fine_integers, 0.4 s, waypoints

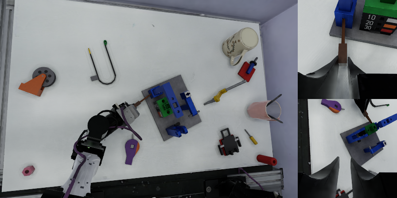R 87 -161 261, 34 82 -46, 88 -10 46, 18. L 346 101 42, 56 -79 -24, -81 -58 2, 14. Camera 297 199 700, 12 -23 -97, -2 -97 23
8726,-16111,26068,-15813,-18555,-14114,1805,34582,10059,4171,18752,-9463,14513,1383

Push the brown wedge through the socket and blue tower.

8672,-16176,25990,-15771,-18660,-14072,1952,35387,10362,4151,17688,-10596,13741,0
